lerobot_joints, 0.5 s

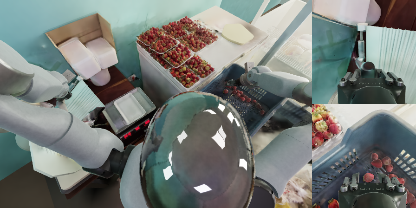R joints -128 -58 52 75 132 -27 -2, 672 -328 215, 45 10 -89, 22 -98 0, 50. L joints 71 71 24 -123 -101 11 2, 286 631 359, 32 48 -82, -25 -79 -56, 36. Camera -56 36 1045, 49 11 -87, 22 -98 0
{"right_j1.pos": -128.4, "right_j2.pos": -57.8, "right_j3.pos": 52.3, "right_j4.pos": 74.7, "right_j5.pos": 132.2, "right_j6.pos": -26.7, "right_j7.pos": -1.9, "right_grip.pos": 49, "left_j1.pos": 71.0, "left_j2.pos": 70.9, "left_j3.pos": 23.6, "left_j4.pos": -123.0, "left_j5.pos": -100.8, "left_j6.pos": 11.0, "left_j7.pos": 2.2, "left_grip.pos": 35}

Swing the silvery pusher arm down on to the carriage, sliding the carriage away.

{"right_j1.pos": -128.4, "right_j2.pos": -57.8, "right_j3.pos": 52.3, "right_j4.pos": 74.7, "right_j5.pos": 132.2, "right_j6.pos": -26.7, "right_j7.pos": -1.9, "right_grip.pos": 50, "left_j1.pos": 74.1, "left_j2.pos": 67.4, "left_j3.pos": 20.5, "left_j4.pos": -126.9, "left_j5.pos": -103.6, "left_j6.pos": 10.8, "left_j7.pos": -5.3, "left_grip.pos": 32}
